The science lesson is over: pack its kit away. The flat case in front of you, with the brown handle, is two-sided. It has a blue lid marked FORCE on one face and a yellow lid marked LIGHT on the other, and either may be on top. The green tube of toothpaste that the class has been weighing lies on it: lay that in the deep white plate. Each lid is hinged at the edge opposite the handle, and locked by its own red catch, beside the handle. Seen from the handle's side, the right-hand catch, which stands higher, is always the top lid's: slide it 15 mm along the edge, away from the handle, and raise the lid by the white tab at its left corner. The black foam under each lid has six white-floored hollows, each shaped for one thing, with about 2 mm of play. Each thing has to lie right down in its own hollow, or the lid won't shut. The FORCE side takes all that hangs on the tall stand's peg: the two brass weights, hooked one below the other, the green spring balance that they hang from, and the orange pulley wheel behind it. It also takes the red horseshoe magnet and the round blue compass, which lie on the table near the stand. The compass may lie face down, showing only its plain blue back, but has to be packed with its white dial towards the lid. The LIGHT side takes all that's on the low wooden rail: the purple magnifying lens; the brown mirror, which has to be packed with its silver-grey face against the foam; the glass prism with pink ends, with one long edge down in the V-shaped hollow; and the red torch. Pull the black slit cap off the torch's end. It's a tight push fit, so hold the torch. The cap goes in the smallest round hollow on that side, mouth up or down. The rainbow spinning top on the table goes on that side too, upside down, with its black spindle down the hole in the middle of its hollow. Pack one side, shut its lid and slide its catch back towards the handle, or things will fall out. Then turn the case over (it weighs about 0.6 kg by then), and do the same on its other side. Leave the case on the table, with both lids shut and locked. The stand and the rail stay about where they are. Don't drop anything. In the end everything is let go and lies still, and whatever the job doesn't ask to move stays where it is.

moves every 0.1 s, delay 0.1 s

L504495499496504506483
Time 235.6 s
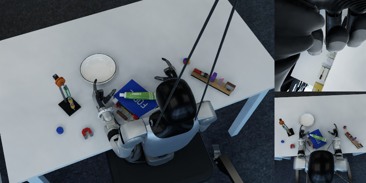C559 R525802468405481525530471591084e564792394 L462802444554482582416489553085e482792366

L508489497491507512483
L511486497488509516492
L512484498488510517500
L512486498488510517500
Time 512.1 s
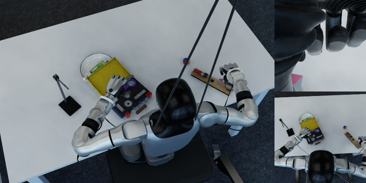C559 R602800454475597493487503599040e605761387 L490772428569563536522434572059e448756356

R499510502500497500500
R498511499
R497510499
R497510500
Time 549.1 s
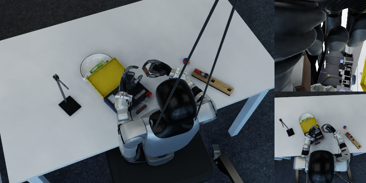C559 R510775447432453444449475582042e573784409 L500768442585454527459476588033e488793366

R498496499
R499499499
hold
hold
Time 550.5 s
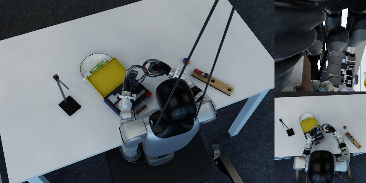C559 R509774447433453443449473582042e573783410 L504767442585454525457465583033e490793368

Re500500500 L506498501e499500501
L506497501
L505498501
L503498501
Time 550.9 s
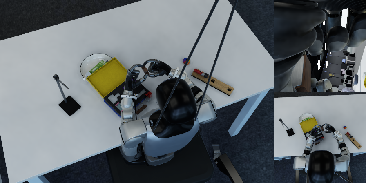C559 R509774447433453443449473582042e573783410 L506766442585454525457465583033e490793368

L502499500500500500467
L501500500500500500467
L501500500500500500488
L500500500500500500488
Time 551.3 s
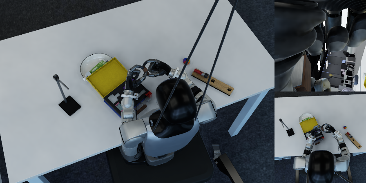C559 R509774447433453443449473582042e573783410 L506765442585454524457465583015e490793368

L500500500500500500488
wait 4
R500500500499500500520
R500500500499500500520
R500500500500500500517
R500500501500500500505
hold
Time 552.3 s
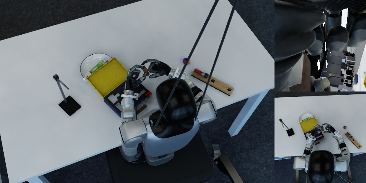C559 R509774447433453443449473582056e573784410 L506765442585454525457465583015e490793368

hold
hold
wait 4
R506503504
R511507509
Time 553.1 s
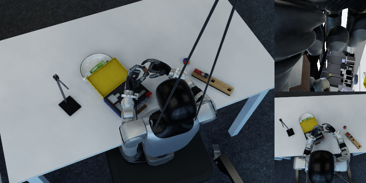C559 R509775447433453443449474582056e572783410 L506765442585454525457465583015e490793368

R514510512
R514510512500499500500
R510507508 L495502499499498507490
R505503504 L490504498499495515490
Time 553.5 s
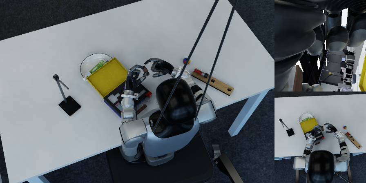C559 R513777450434453442447474581056e571783411 L506766442586454525457465583015e490793368

R502501501 L487506497498493520490
L484507498498491520490
R499501497503496498500 L483509498497490520490
R498501494505492496500 L482510498496489520490
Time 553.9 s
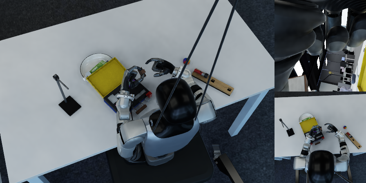C559 R514778451434453441447473580056e570782412 L503768441592475531461458582015e485793366

R495501489508488493500 L481512498495488519490
R493502484509485491500 L481512498494487519490
R491503481510484490500 L481513498492486518490
R491503481510484490500 L481513498491486517490
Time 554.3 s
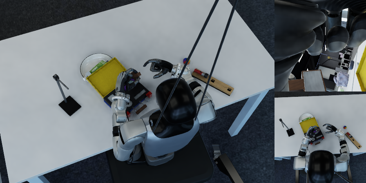C559 R512777447441464428434470569056e569780415 L498772440590498543461454580015e482792362

R491503482510483490500 L481513498489486516490
R492502482510483490500 L481514497488486516490
R492502482510484490500 L482515497486486515490
R491502481510484490500 L483516497485487514490
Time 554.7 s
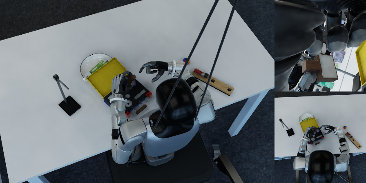C559 R509777441454479414419471550056e567777419 L493776440581521555458456579015e481792359

R491501481510483490500 L484516497484488512490
R491501482510483490500 L483516497483488512490
R494502488506489493500 L484515498482489511490
R497503494503495496500 L484516498481489511490
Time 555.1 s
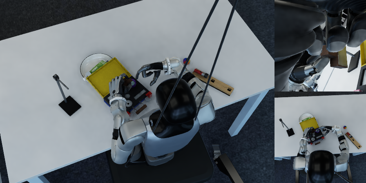C559 R506777435471494405408475530056e564774421 L489782439570542558454465582015e479791360

R500502499 L484516497481489511490
L484517496481489511490
L484516496480490510490
L484517497480490510490
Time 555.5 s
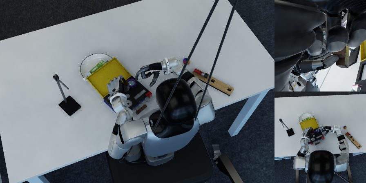C559 R506777434473496404407476527056e564774422 L485787439558563552450478583015e476790365

L483518497479490510490e493495519
L483519496479491510490e495495518
L483518496479491510490
L483519497479492510490
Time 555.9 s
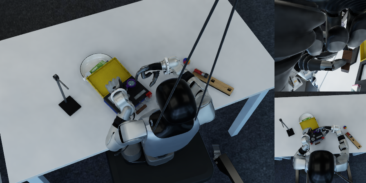C559 R506777434473496404407477527056e564773422 L482792438547580538445493583015e474788373

L484519498480491510490
L484520499481490510490
L487513500488492508490
L489511501491492507490
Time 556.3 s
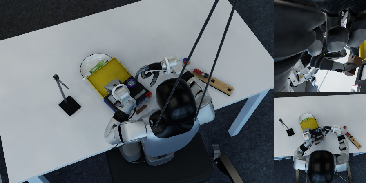C559 R506777434473496404407477527056e564773422 L479798437536591521439505579015e473786379

L491510502492492506490
L491509503492491506490
L491507502494493505490
L492506501496495504490
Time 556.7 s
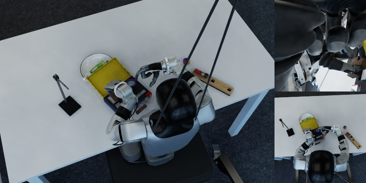C559 R506777434473496404407477527056e564773422 L478802438530595514434510574015e475785382

L493506501498496503490
L494506501499496503490
L494506502499496503490
L494504501500497503490e496497503
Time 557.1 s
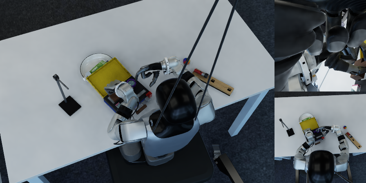C559 R506777434473496404407477527056e564773422 L477805438527596511432511572015e476785383

L494501501500497502490e495496502
L495499501
L496499501
L495499501
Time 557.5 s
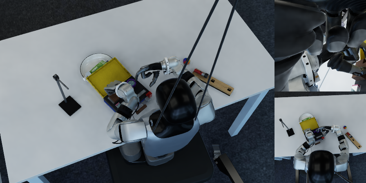C559 R506777434473496404407477527056e564773422 L477806438526596510431511571015e475785384

L495498501
L496498501
L496498501
L497499500
